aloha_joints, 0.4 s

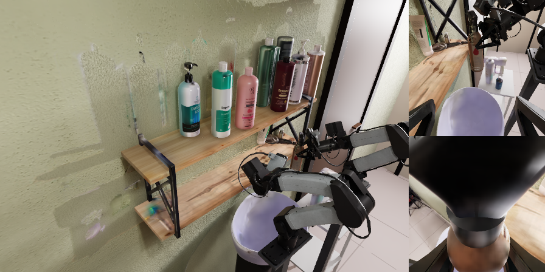R joints -16 52 11 2 -51 -29, 249 -164 550, 68 62 -40, 66 -75 -5, 49. L joints 5 48 21 -27 70 53, 178 87 604, 28 -92 -27, -96 -29 -1, 85. Camera -312 861 1325, 66 -52 -54, -62 -79 1
[0.089, 0.830, 0.370, -0.477, 1.230, 0.920, 0.86, -0.271, 0.913, 0.198, 0.033, -0.889, -0.509, 0.50]

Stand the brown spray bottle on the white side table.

[0.092, 0.835, 0.357, -0.481, 1.229, 0.931, 0.87, -0.818, 1.365, 0.159, 0.230, -1.128, -0.917, 0.06]
